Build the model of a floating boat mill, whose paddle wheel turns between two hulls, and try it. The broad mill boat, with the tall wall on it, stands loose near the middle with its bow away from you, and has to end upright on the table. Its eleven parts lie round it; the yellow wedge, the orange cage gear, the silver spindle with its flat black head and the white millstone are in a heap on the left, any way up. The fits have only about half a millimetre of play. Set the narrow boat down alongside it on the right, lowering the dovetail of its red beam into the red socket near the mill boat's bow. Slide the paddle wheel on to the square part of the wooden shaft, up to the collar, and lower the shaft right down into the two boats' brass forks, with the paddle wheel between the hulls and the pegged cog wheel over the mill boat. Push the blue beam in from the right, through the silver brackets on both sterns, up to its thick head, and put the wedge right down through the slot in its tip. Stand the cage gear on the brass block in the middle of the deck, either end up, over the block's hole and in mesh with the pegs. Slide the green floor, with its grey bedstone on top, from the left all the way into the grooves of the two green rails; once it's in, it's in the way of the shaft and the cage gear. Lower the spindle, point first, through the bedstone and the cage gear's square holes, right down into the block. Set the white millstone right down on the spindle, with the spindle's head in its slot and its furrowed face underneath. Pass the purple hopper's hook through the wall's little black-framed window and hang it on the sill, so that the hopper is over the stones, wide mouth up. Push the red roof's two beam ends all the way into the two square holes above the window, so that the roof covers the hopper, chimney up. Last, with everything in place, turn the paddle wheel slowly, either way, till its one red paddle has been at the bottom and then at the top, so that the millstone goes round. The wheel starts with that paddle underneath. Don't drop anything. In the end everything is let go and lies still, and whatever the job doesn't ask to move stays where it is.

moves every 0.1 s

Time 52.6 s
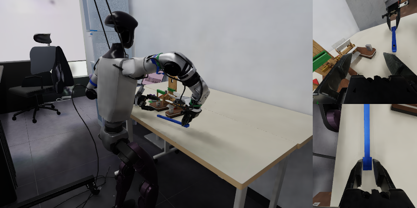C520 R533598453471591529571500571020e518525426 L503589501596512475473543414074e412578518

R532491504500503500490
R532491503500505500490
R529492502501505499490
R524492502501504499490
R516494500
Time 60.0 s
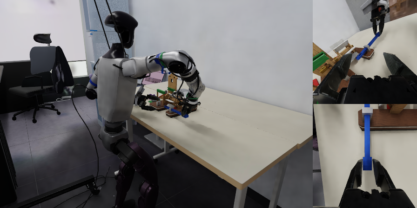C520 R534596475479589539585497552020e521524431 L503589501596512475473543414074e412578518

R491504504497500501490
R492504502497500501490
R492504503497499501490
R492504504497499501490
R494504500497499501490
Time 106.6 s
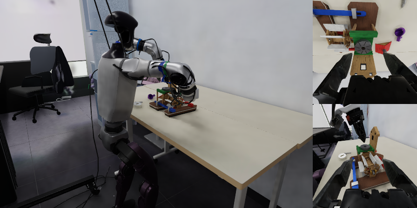C520 R527571504471514595596502529067e523535433 L509570540522596517445498584072e459512547

L462499505491496514500
L468506504492497513500
L469512504492497513500
L467517505492497513500
L467518506493496512500
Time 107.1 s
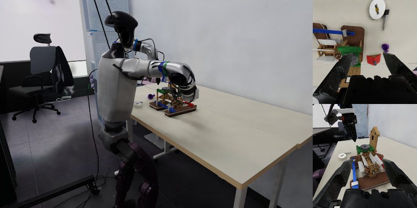C520 R527571504471514595596502529067e523535433 L495573544504600508440496580072e453514551

L469521505493497512460
L469525504492497513460
L469527505492497512463
L472527506493496511481
L475527506495497510493
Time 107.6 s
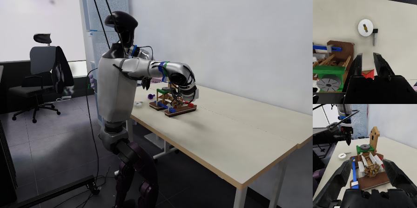C520 R527571504471514595596502529067e523535433 L482583546487599498437493577024e450519553

L479524506496498508500e498517506
L483519505497499506500e498515505
L488515503497499504500
L493511502498500503500
L494510502498500503500
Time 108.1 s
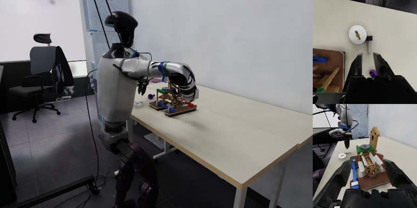C520 R527571504471514595596502529067e523535433 L474592549477597493435490576023e449525555

L495508501
L495507500498500502500
L495507500
L495507501499499503500
L495507500499500503500
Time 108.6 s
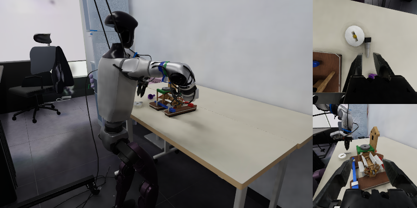C520 R527571504471514595596502529067e523535433 L473595549475596491435490575023e450527556

L496505500
L496503499
L498501499
L498501498
L498501499
L498501499
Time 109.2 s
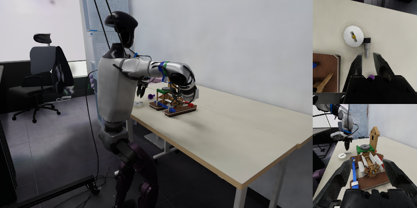C520 R527571504471514595596502529067e523535433 L472596549473596491435489575023e450528556

L498501499
hold
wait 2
L497508498499499500500
L495516497
L495518498
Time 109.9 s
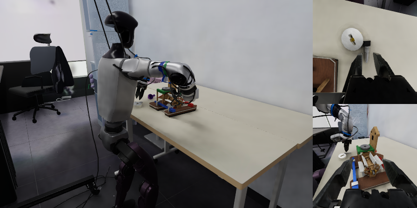C520 R527571504471514595596502529067e523535433 L470600549472595489434489575023e450530556

L498514499500500499500
L500511499
L500510499
L500509499
L499509499
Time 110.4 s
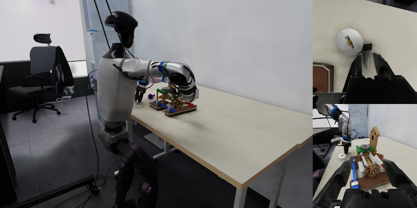C520 R527571504471514595596502529067e523535433 L468605548472595489434490575023e450532556

L500506500
L501503500
L502500500500500499477
L502500499500500499477
L502500500500500499489
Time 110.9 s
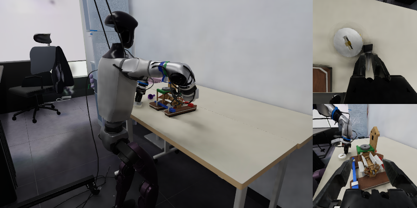C520 R527571504471514595596502529067e523535433 L468606548472595489434490575011e450533556

L502500500500500499489
L501500500500500499489
L500495500
L499490500
L499481500
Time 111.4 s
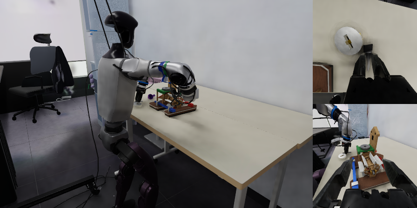C520 R527571504471514595596502529067e523535433 L469604548474596490434490575012e449532556

L500476498
L499483498
L498493497
L498498498
L499498499
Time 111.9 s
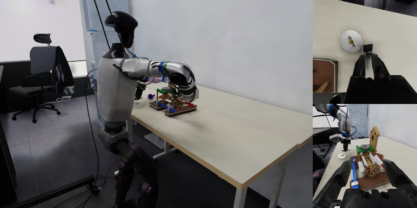C520 R527571504471514595596502529067e523535433 L469600548474596489434491575012e448529556

L499499499
hold
hold
hold
hold
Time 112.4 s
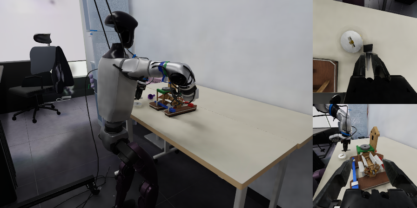C520 R527571504471514595596502529067e523535433 L469599548474596489434491575012e448529556

hold
R492497503502497497471 L502490496496497499490
R485495505505494493471 L504480492492493497490
R475492507508490489483 L505471486486490495490
R470490508510487486500 L506469483483488494490
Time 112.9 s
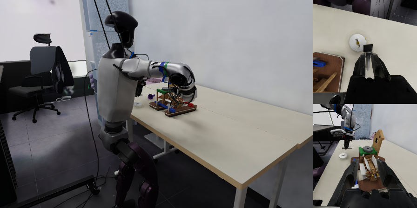C520 R522569506466512593593492535039e524536433 L470592545479595477428501569012e445526556

R468489508510486485500 L508470481481488493490
R467489508510486484500 L508472481480487493490
R467488508510486484500 L509474481480487493490
R466489508511486484500 L509475482481487493490
R466489508511485485500 L510476482481487493490
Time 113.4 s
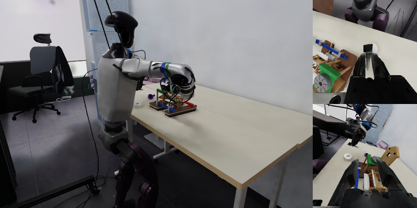C520 R509566509450509586580466550039e525536436 L473580538496586449417526550012e439524556

R467489508510485485500 L509477481481487493490
R468488508510486484500 L509477480480488493490
R468489507510487484500 L509477481480488492490
R467491507510487485500 L510477481480487492490
R469491507510487486500 L509479482481488493490
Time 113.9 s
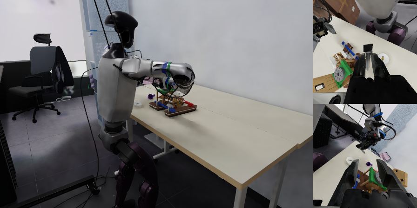C520 R496562513435510576558442557039e526536440 L477570530516568428414546524012e433524555

R479493505507491490500 L506486487487492496490
R482494505506492491500 L506489489489493497490
R483494505506493492500 L505490490489492497490
R483494505506493492500 L505489490489492497490
R486494504505494493500 L504491492491494497490
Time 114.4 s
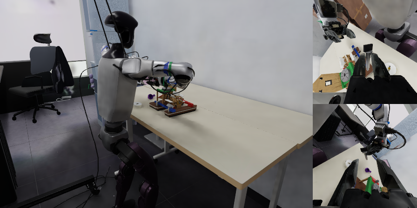C520 R489560515428513569542430558039e527536444 L479564526528555421415553506012e429524555

R488494503504495495500 L504493493492495498490
R489495503504496496500e501503503 L504494494493496498490
R490495503503496496500e501503503 L503494494493496498490
R490495502503496495500 L503494494493496499490
R490496502503496495500 L503494494494496499490
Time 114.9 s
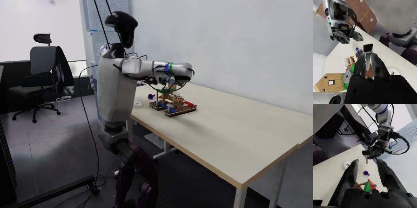C520 R486559516426515565534425557039e528536446 L480561524534546418417556497012e427524554

R492496502503497497500 L502496496495497499490
R495497501502498499500 L501499498497498500490
R497497501
R497497501
R497497501
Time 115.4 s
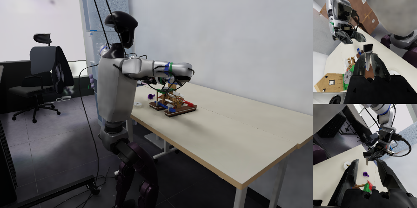C520 R484558516425516564532424556039e528536446 L480561523536544418417556494012e427524554

R498497501
R498497500
R499498500
hold
hold
